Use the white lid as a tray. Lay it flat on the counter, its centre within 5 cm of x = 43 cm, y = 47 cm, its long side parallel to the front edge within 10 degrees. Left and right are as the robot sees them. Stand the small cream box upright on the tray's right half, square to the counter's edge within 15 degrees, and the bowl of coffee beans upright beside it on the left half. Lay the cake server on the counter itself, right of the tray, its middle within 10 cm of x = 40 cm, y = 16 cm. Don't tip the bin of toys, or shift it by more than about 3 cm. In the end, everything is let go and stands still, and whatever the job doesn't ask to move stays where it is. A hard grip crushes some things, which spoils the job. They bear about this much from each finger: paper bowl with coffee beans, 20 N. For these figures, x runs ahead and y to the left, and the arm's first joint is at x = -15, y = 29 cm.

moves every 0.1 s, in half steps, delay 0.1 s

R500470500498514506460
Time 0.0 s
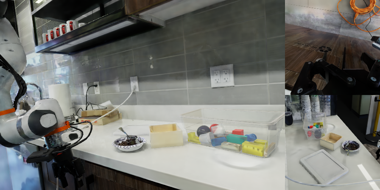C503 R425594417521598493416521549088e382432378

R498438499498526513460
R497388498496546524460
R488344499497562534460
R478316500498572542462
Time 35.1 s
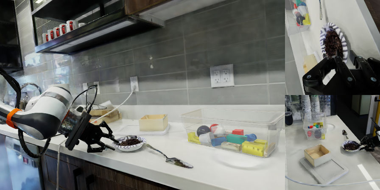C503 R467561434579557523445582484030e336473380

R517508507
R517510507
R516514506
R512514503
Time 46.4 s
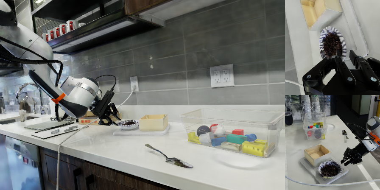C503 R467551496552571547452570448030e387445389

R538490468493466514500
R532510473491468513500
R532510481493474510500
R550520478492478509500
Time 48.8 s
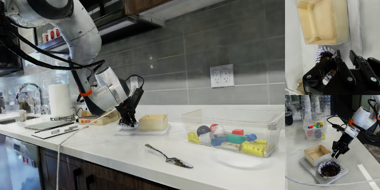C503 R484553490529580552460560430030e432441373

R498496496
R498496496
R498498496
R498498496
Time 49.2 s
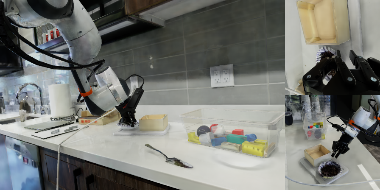C503 R484553490529580553461560431030e432441373

R496500495
R496500495
R496502495
R496502495
R498500496
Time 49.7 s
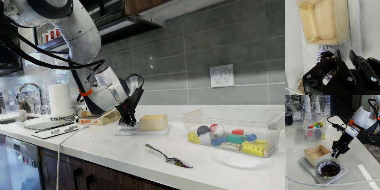C503 R483553490529580552461560431030e432441373

hold
hold
hold
hold
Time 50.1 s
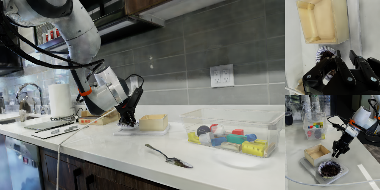C503 R483553490529580552461560430030e432440373

hold
R509512511500500500471
R516522520500500500471
R523532530500500500474
R530542542500500500484
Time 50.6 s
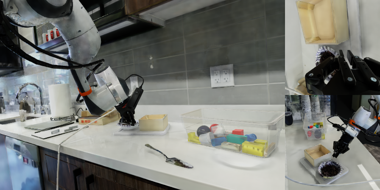C503 R483553490529580552460560430008e432441373

R534544547501498498493
R533542548
R529538546
R528534545
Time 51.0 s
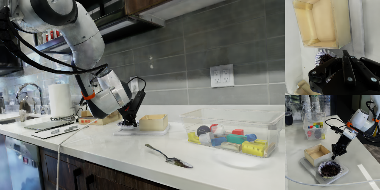C503 R486557492529580552460560431000e434445375

R523526537
R518520531
R514516526
R511514524
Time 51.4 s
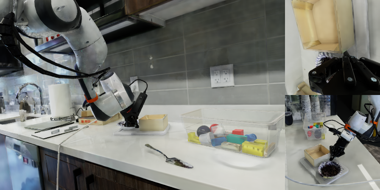C503 R488559495529580553460561431000e436448377

R510512521
R508512517
R506510513
R506506506
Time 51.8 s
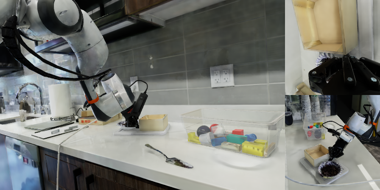C503 R488560497530580553461560430000e436450378

R503502502
hold
R501496496
R499496494
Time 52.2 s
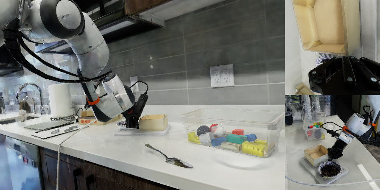C503 R489561498530580553462561430000e437451379

R499498494
R499498494
R496498495
R496498495
R496498495
R496498495
R496498495
R496498495
R496498495
R498498496
R498498496
R498498496
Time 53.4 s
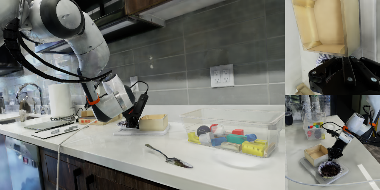C503 R489561498529580553461560430000e437451378

hold
R490522486
R480550472
R479550474
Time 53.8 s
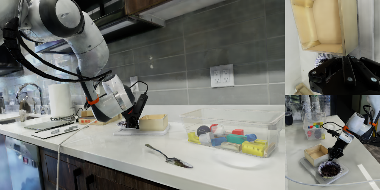C503 R488562497529580553462560430000e436451378

R479552474
R473554472495504504500
R468556469494504506500
R463558468492502504500
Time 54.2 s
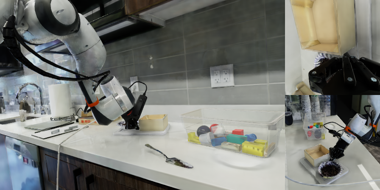C503 R488562496531578555463563432000e433450381

R458562465492502504500
R456564466491502506500
R454566464491502506500
R452568463491500506500
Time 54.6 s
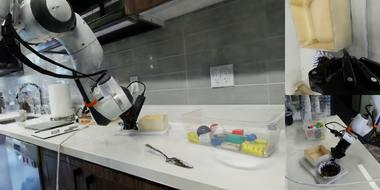C503 R485562494531578554462563432000e429448382

R451566465491500506500
R451568465490500508500
R450572464490500508500
R450572464488500507500
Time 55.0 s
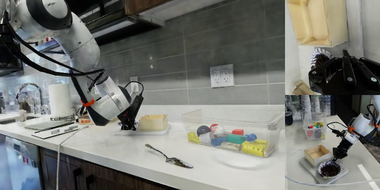C503 R483562493531578554462562432000e426447382

R450572464488500507500
R448570466488502507500
R448570466488502507500
R448570466488502507500
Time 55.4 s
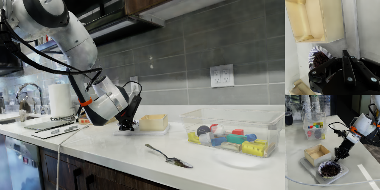C503 R480562491531579553461562432000e424446383

R447572464488500507500
R448572466490500508500
R450574464490500508500
R448576463490500508500
